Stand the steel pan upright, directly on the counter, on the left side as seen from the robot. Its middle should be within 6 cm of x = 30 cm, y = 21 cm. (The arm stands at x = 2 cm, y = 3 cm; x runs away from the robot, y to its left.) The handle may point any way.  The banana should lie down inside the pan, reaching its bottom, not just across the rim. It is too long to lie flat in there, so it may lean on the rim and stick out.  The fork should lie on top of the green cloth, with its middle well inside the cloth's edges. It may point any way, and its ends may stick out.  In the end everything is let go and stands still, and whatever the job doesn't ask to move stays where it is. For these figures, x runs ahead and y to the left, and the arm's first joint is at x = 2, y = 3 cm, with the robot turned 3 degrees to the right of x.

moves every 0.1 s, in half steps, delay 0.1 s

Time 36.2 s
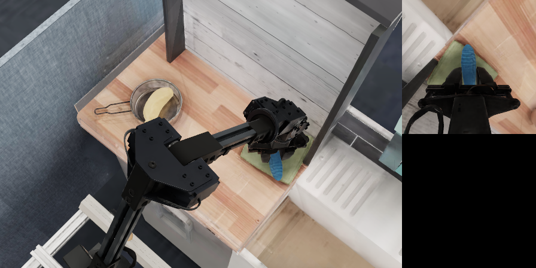C567 R531715331500600499401500490022

R504520507
R504514505
R501510504
R501506504
R501504504
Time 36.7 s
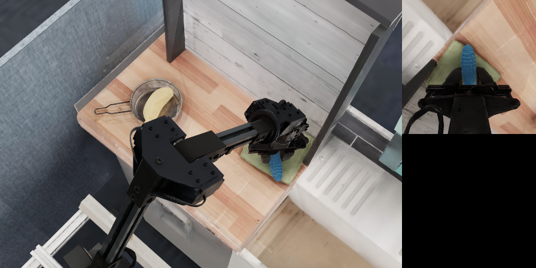C567 R531718332500600499401500490022

R503504503
R501506504
hold
hold
hold
hold
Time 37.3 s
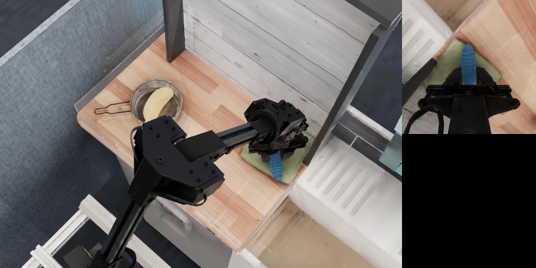C567 R532718332500600499401500489022

R500500500500500500514
R500500500500500500514
R500500500500500500512
hold
hold
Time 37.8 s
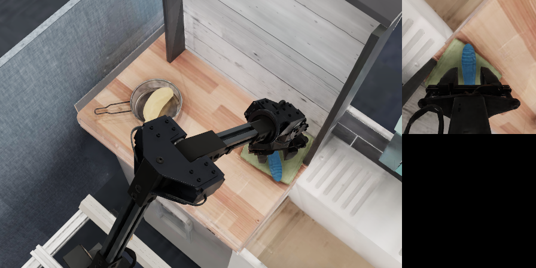C567 R532718332500600499401500489034

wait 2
R501480498
R500458500
R488430493500500500516
R478408488499500498516
R470418484499500498509
R465442481
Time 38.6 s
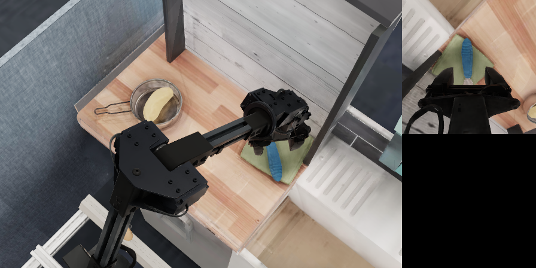C567 R531707332501600501401501488049

R475472484
R489488491
R492498494
R491502492
R493500492
R493500492
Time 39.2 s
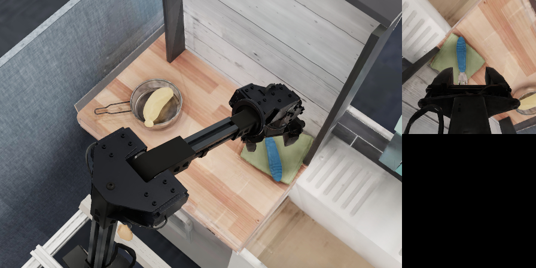C567 R527700331502600501401502486050

R496500495
hold
hold
hold
hold
